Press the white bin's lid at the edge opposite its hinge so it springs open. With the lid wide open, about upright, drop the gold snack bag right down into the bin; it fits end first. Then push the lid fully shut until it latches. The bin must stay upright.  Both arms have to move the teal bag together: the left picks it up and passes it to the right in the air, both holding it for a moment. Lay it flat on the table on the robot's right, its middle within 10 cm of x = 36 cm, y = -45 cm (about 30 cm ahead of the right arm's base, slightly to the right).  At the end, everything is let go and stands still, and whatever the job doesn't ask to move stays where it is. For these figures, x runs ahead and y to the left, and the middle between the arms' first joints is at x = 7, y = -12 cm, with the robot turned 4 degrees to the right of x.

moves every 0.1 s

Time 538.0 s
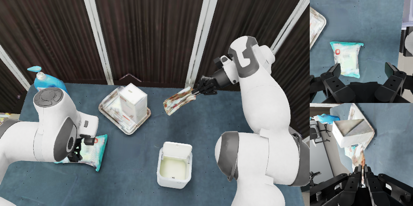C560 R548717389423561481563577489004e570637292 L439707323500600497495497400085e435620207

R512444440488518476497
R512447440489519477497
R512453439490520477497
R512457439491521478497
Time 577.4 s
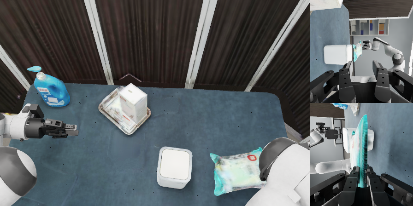C560 R614734309408538497538592498010e590633282 L431705339599513501513401500040e420619268

R498542510503500499490
R498545510504500499490
R497550511504500498490
R498541510504501498490e511517512
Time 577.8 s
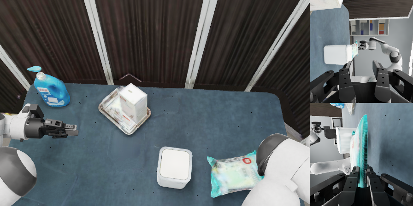C560 R613745310407538497538593498010e593639287 L431705338599513501513401500040e420619268

R498544509503501498490e512519512
R498545509504501498490
R498543510504501498490
R497544510504501499490
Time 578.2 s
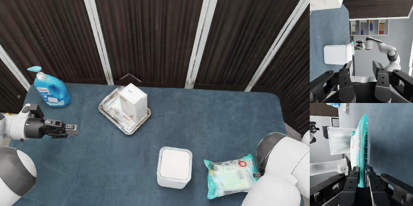C560 R612757309408538497538592498010e596644291 L431705338599513501513401500040e420619268

R496546510503501499490
R496545510503501498490
R496543509503501498490
R498534509504501497490
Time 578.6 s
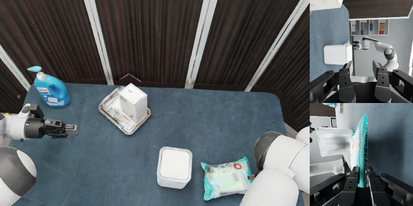C560 R610768309407538497538593497010e598651295 L431705338599513501513401500040e420619268

R499526509504501496490e506508502
R498517510504501494516
R496513510504501492516
R498515510503501490516
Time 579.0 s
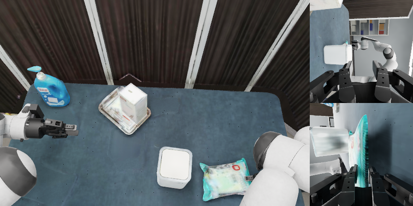C560 R610772310408540497540592498023e598653296 L431705338599513501513401500040e420619268

R497513509503501490507
R507508509503501492500
R516504509503502494500
R527498509503502495500
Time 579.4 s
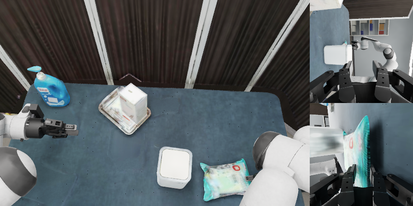C560 R613774310410544496544590499026e599653296 L431705339599513501513401500040e420619268

R535494509503502496500
R530494507502501497500
R522488505501500498514
R513485504500500499514
